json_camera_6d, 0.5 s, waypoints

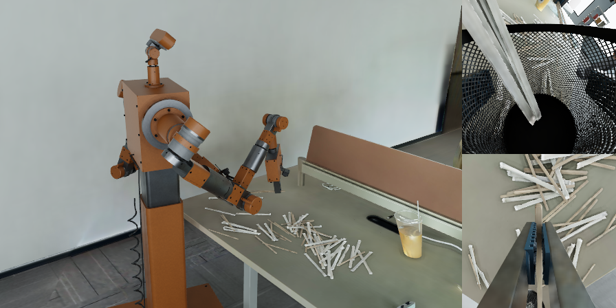R 183 138 1790, 16 92 37, -18 39 -90, 5. L 2 144 1888, 70 58 -41, -25 -34 -91, 88. Base. Camera 895, 0 -94 -34
{"right": {"position": [0.183, 0.138, 1.790], "rotation": [0.972, -0.078, -0.223, -0.175, 0.394, -0.902], "gripper": 0.005}, "left": {"position": [0.002, 0.144, 1.888], "rotation": [0.668, -0.738, 0.093, -0.251, -0.341, -0.906], "gripper": 0.088}, "base": [0.000, 0.000, 0.000]}

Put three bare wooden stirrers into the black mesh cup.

{"right": {"position": [0.164, 0.054, 1.858], "rotation": [0.898, -0.373, 0.236, 0.371, 0.349, -0.861], "gripper": 0.000}, "left": {"position": [0.002, 0.144, 1.888], "rotation": [0.669, -0.738, 0.093, -0.250, -0.342, -0.906], "gripper": 0.074}, "base": [0.000, 0.000, 0.000]}
